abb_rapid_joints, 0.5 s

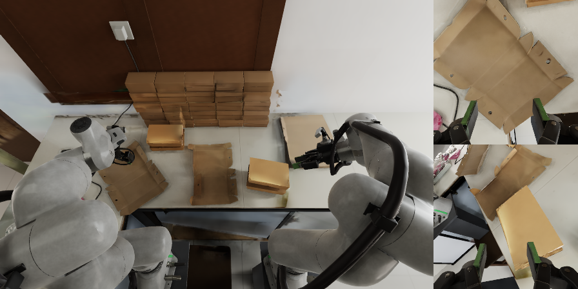R joints -6 -11 -31 -144 39 99 -99, 355 -328 238, 5 80 -59, 76 -41 -50, 59. L joints 9 -21 17 -155 6 143 27, 385 453 195, 14 2 -99, -6 -100 -2, 77. Camera -110 -6 1099, 55 2 -84, 1 -100 -2
T_ROB_R: MoveAbsJ [-5.7,-11.1,-30.5,-144.0,38.8,98.9,-99.0], vmax, fine, tool0;
T_ROB_R: g_MoveTo 59.3;
T_ROB_L: MoveAbsJ [8.6,-21.1,17.5,-155.1,6.0,142.9,26.5], vmax, fine, tool0;
T_ROB_L: g_MoveTo 76.6;

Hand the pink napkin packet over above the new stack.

T_ROB_R: MoveAbsJ [-5.5,-12.4,-26.5,-147.3,47.3,98.2,-73.4], vmax, fine, tool0;
T_ROB_R: g_MoveTo 64.9;
T_ROB_L: MoveAbsJ [19.2,-4.9,26.8,-137.4,3.9,133.4,15.8], vmax, fine, tool0;
T_ROB_L: g_MoveTo 83.5;
